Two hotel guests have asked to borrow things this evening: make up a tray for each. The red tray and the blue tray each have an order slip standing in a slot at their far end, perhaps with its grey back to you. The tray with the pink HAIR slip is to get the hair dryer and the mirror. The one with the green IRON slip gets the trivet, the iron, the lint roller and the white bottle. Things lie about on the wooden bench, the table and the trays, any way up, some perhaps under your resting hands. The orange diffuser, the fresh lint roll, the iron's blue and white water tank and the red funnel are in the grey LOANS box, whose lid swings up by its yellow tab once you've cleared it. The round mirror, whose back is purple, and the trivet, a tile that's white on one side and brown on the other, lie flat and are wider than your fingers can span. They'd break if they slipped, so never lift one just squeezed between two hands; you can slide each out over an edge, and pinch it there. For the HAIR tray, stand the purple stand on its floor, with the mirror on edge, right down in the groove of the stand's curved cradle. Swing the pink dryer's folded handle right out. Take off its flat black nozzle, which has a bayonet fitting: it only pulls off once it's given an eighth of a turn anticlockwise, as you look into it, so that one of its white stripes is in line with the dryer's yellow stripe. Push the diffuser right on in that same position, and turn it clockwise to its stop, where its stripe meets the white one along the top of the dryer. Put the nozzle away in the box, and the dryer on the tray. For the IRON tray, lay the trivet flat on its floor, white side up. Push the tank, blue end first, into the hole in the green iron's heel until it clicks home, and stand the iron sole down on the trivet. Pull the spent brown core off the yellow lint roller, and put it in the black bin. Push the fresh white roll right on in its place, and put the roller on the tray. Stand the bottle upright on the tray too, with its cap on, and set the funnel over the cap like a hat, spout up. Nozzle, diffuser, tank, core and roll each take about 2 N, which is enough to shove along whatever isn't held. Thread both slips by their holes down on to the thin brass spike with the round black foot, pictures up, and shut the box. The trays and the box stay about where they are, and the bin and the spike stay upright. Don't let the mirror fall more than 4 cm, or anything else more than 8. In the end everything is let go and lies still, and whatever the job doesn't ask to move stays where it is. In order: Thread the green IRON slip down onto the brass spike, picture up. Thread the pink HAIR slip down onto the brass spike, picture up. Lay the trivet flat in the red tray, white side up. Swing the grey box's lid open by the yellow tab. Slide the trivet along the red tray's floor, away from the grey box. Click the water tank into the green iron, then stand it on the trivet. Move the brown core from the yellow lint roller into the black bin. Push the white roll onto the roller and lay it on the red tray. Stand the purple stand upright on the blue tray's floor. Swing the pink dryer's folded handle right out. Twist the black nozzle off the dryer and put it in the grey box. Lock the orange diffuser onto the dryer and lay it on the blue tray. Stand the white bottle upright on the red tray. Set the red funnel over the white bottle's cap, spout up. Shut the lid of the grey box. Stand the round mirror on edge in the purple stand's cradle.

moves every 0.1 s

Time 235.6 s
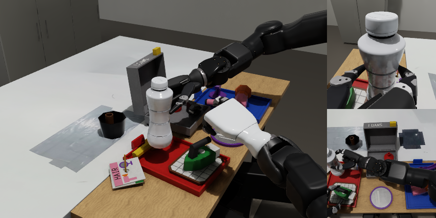C528 R500602441466528410406499535050e587578511 L538602431490543590438427528057e580603329

R499520495 L494504466505490484500
R500521499 L495506465505491486500
R500517500 L497506471503494490500e531495489
R500508499 L498506475503496493500e528496492
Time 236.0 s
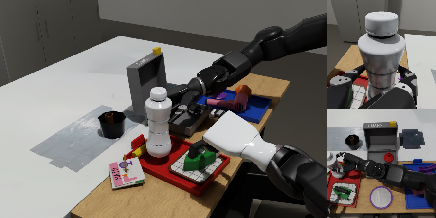C528 R500608440466529411407499536050e587581509 L537603420489539592424437517057e591601324

R500502499 L498507478503497494500
L498508480502498495500
L498505484502498496500
L498504486501499497500e512497497
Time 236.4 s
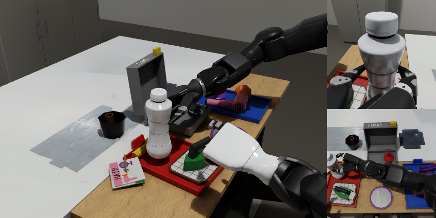C528 R500608440466528410407499535050e587581508 L536605414489536593420442513058e597599321

L499503489501499498500e511498498
L499503490
L500504492502499498500
L499503492502499498500
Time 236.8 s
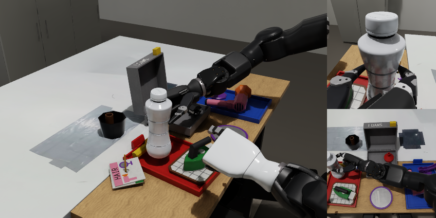C528 R500608440466528410407499535050e587581508 L536606411490534593418444512058e599598320

L498503492501499498500
L499501495
L500500497
hold
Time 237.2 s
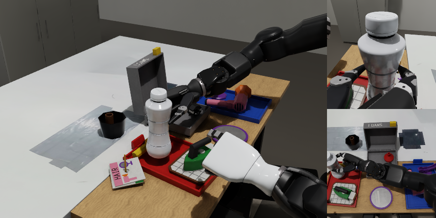C528 R500608440466528410407499535050e587581508 L535606409490534593417445511058e600597320

hold
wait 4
R500504499
R500508499
R500511498
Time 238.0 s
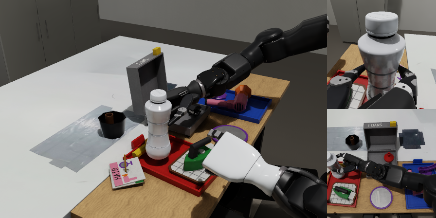C528 R499610440465528411407498536050e587582507 L535606409489534594417445510058e600597320

R501511498
R501511498
R501511499
R501509499
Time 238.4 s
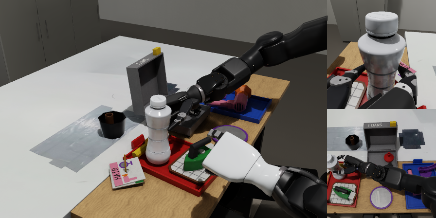C528 R499613440465528411407498536050e587584506 L535606409489534594417445510058e600597320

R501507499
R501503499499500500532
R501501499499500500532
R501501500500500500518
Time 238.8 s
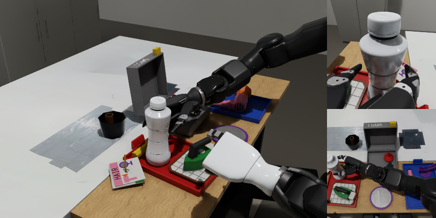C528 R500614440465527410407499536071e588585505 L535606409489534594417445510058e600597320

R500500501500500500505
R500500502
hold
R502491509
R504481516
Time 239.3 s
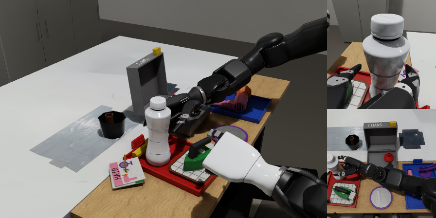C528 R501613440467527410406499534073e588584507 L535606409489534594417445510058e600597320

R504477524
R503474527
R503477529502502500500
R504479530502502500500
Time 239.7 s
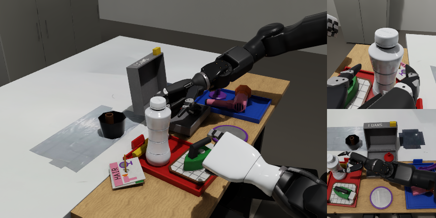C528 R504605448467527410406500534073e590579517 L535606409489534594417445510058e600597320

R503486537504504499494
R503492543505505498494
R501496533504504498500
R501499534504503498491
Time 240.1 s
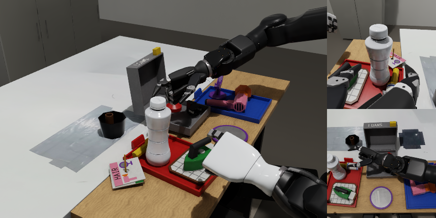C528 R506603460464532412408500538069e594575526 L535606409489534594417445510058e600597320

R504501536504503497494
R503500531504503498500
R503503535504503498495
R504505537503502498494
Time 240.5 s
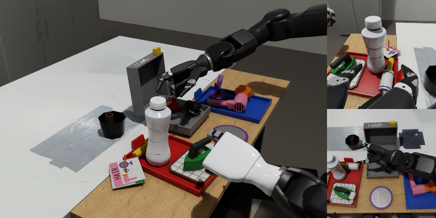C528 R507603471463536415409502540061e598572532 L535606409489534594417445510058e600597320

R504505534503502498500
R504506537503503498488
R505509539502503498494
R503506529501503499493
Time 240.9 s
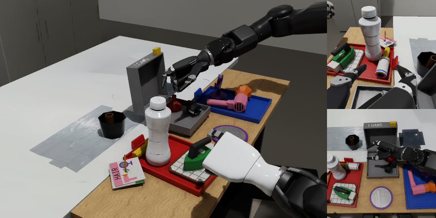C528 R509605483462539416410502543048e602571537 L535606409489534594417445510058e600597320

R503510530502503499494
R505512533503503499493
R506513533503503499495
R506514537504504499494
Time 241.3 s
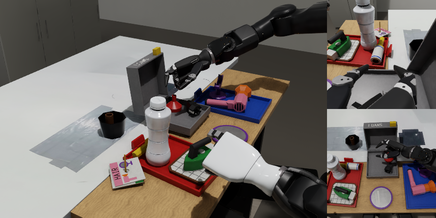C528 R511609493460542419411501545039e606571540 L535606409489534594417445510058e600597320

R506515535504504499500
R506515532504504499500
R504510521502503499500
R504508516502502499500
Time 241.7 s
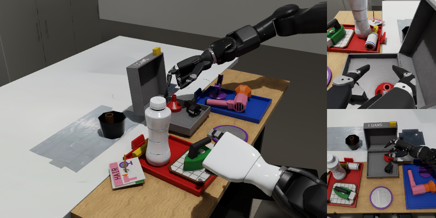C528 R512613502457546422413500549037e609571543 L535606409489534594417445510058e600597320

R504507515
R504508516502502499500
R503507516502502499500
R502506513502502499500
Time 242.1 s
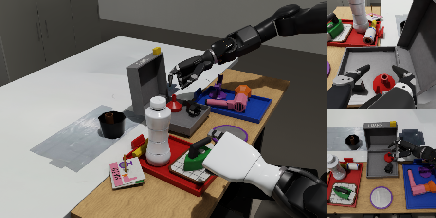C528 R513615507456548424413500550037e610572543 L535606409489534594417445510058e600597320

R502505511
R502505509
R502505509502501499500
R502505510
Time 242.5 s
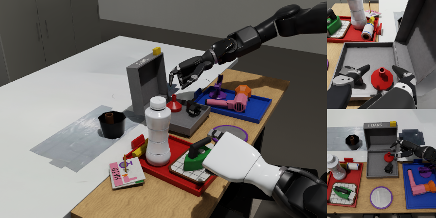C528 R514617510455549425414499551037e611572544 L535606409489534594417445510058e600597320

R502503508
R501502506
R501502503
R501502502
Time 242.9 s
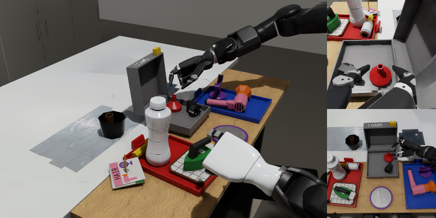C528 R514617511455550426414499551037e611572544 L535606409489534594417445510058e600597320

hold
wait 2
R498509495
R495517489
R494521486
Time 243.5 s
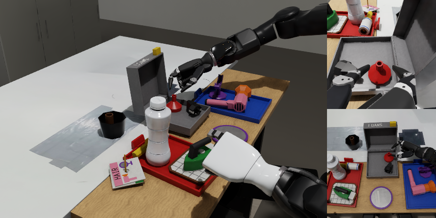C528 R513621511455550426414499551037e610574542 L535606409489534594417445510058e600597320

R494519484
R495514489
R496510493
R497505496500501500494
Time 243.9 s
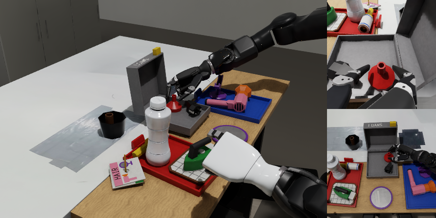C528 R512626507456550426414500551035e608578539 L535606409489534594417445510058e600597320

R498502498500501500494
R499500499500501500488
R499500500500501500488
R499500500500501500488
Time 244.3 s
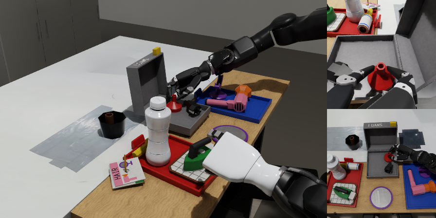C528 R512626507455550426414499551017e608578539 L535606409489534594417445510058e600597320

R499500501500501500491
R500500500500501500493
R500500500500500500495
R500500500500500500495
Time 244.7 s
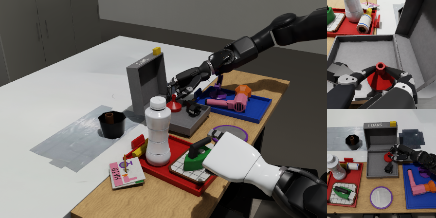C528 R511626507455550426415499552012e608578539 L535606409489534594417445510058e600597320

R500500500500500500495
R500496500500500500504
R499493502
R499483501
R499473502
R496464495501499501500
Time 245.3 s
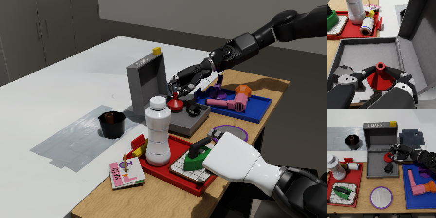C528 R512622506456551426414502552012e608575540 L535606409489534594417445510058e600597320

R493461489501497502500
R490459473501494502500e489481498
R488458462501492502500
R488457454499490502500
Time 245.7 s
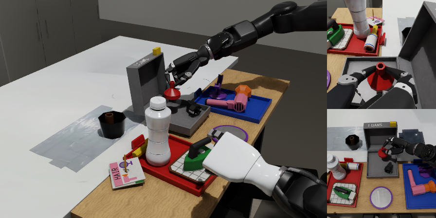C528 R509609497460551424411501546012e605568540 L535606409489534594417445510058e600597320

R489456449499490503500
R489455451499491504500
R489455451498490504500
R490456451498490503500
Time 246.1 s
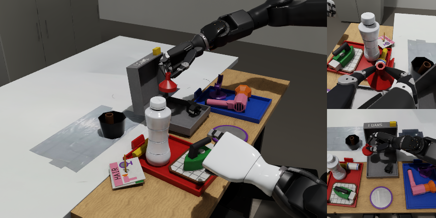C528 R505594480468548418407499535012e597561535 L535606409489534594417445510058e600597320

R490457451498491503500
R491464455499491502500
R493472459500492502500e480477476
R493476461500493501500e481477475
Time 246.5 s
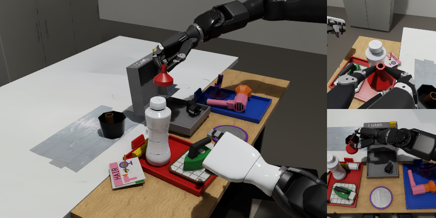C528 R502583465476545414404499526012e590555527 L535606409489534594417445510058e600597320

R494482459502492501500
R495486458503492501500
R497491459502492500500
R498494469501494500500
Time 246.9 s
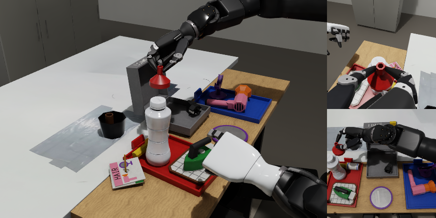C528 R500579452483547413402499518012e584551518 L535606409489534594417445510058e600597320

R499497475501496500500
R500500478502496500500
R500501481502496500500
R500500483501497500500
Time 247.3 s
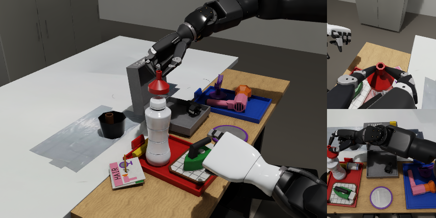C528 R499580445487549414401500515012e581550512 L535606409489534594417445510058e600597320

R500499486e495492488
R500499489501498500500e496491489
R498498490502498501500
R498497490501498501500
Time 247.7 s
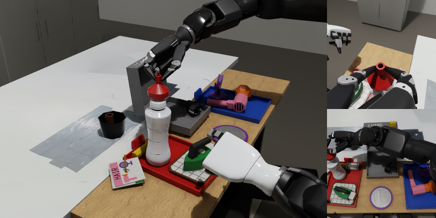C528 R499581442489550414401500513012e580549509 L535606409489534594417445510058e600597320

R500499489
R501498491501498501500
R501497494
R500497497
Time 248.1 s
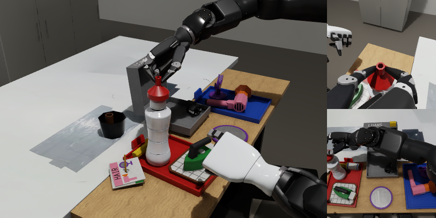C528 R499581440490550414401500512012e579548507 L535606409489534594417445510058e600597320

R500498498
R500498499
R500498499
hold
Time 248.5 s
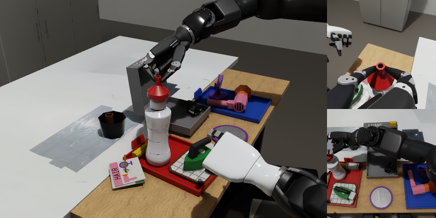C528 R499580439490550414401500511012e579548507 L535606409489534594417445510058e600597320

hold
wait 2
R500505499500500501500
R500510498500500502500
R500512499
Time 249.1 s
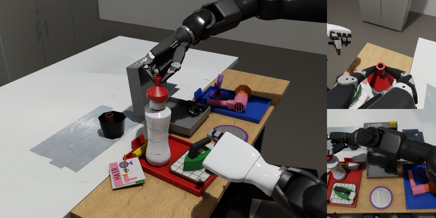C528 R498581439490551414401497510012e579549507 L535606409489534594417445510058e600597320

R500513500
R500510500
R499508501
R499509501
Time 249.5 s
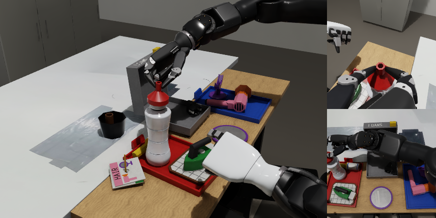C528 R499584438490550414401497510012e579551506 L535606409489534594417445510058e600597320

R499509501
R500511501
R501513501
R501513501
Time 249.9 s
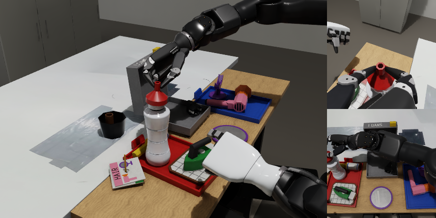C528 R498584438489549414401495510012e579552506 L535606409489534594417445510058e600597320

R501512501
R502512501
R502512501
R502512502
R502512502
R501512502
R501512502
R502512501
R503505501
R502498502
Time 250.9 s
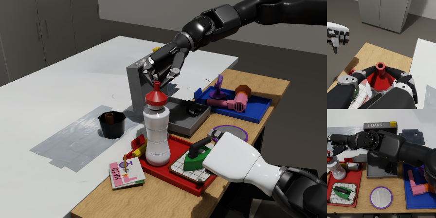C528 R498584438489549414401495511012e579551506 L535606409489534594417445510058e600597320

R501493503
R501488502
R500491502
R500494502
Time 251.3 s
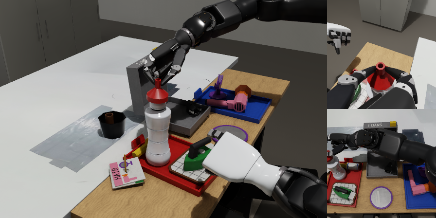C528 R499582438489551414401497511012e579549507 L535606409489534594417445510058e600597320

R500499502
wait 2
R500502503
R500504505
R501505506500500500500
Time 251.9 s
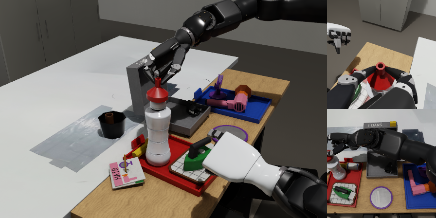C528 R498582439489551415401497511012e579549507 L535606409489534594417445510058e600597320

R501506505
R500508502
R500509500
R501510499
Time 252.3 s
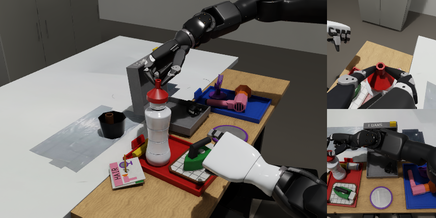C528 R499584440489551414401497511012e579550508 L535606409489534594417445510058e600597320

R501509499
R500509499
R500508500
R500508500
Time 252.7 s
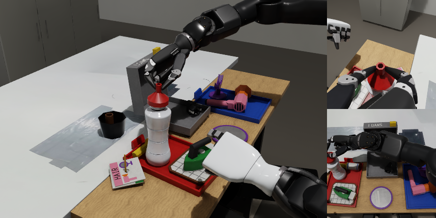C528 R499586440489551414401497511012e579552508 L535606409489534594417445510058e600597320

R500506499
R500504499
R500502499
R500502500
R500502500
R500502500
hold
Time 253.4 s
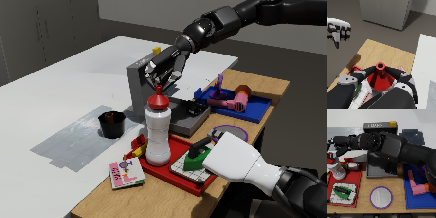C528 R499587440490550414401497510012e579553507 L535606409489534594417445510058e600597320

hold
hold
hold
R500500500500500500527
R500500501500500500527
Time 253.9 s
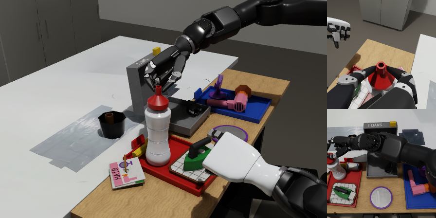C528 R499587440490550414401497510022e579553507 L535606409489534594417445510058e600597320

R500499501500500500514
R500498501500500501505
R500488507
R501478514
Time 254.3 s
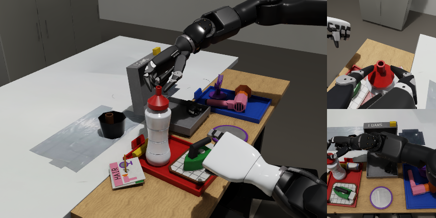C528 R499586441489550414401497510029e580552509 L535606409489534594417445510058e600597320

R500476525502501501500
R499476532503501502500
R499486539506502502506
R498494542507503503506
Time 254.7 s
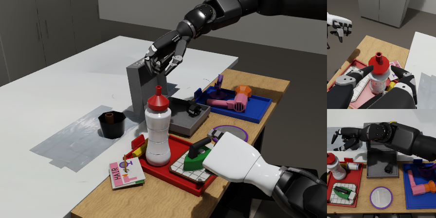C528 R499580452487554417401494512031e582547515 L535606409489534594417445510058e600597320

R499498543508503504500
R500499528504502503500
R500498527504502503505
R500500532506502503505
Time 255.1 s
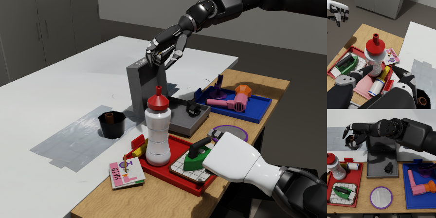C528 R500581463483560422401489513033e586545521 L535606409489534594417445510058e600597320

R500501537507502503500
R499500541507503504506
R499500542507503504506
R499500540507503503505
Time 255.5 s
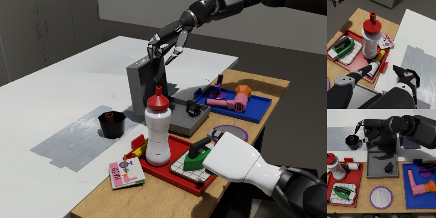C528 R500582477478567429402483514036e589543526 L535606409489534594417445510058e600597320

R499500540507503503506
R499500540507503504505e511502515
R499500539506503504500e510504514
R500501539505503503506
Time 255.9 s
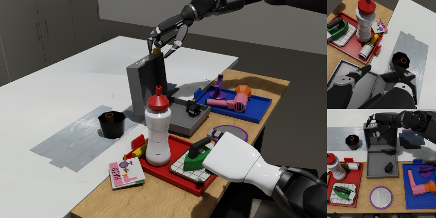C528 R499582491472572437404475514039e593543531 L535606409489534594417445510058e600597320

R501504541506503502506
R500502533505503502500
R500502534505503503500
R501503536506502503500
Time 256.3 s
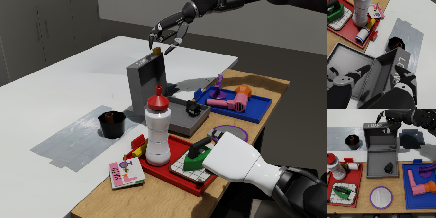C528 R499583503468576443405471514041e595543534 L535606409489534594417445510058e600597320

R500503539506503503500
R500501529504503502500
R500501523504502501500
R500502520504501502500e504508505
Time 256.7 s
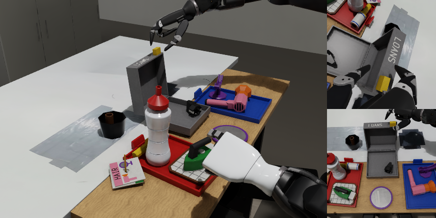C528 R499584514464579450407466514041e597544536 L535606409489534594417445510058e600597320

R500501520503502502500e505509506
R501502516501502501500
R502503515
R501501511501501500500
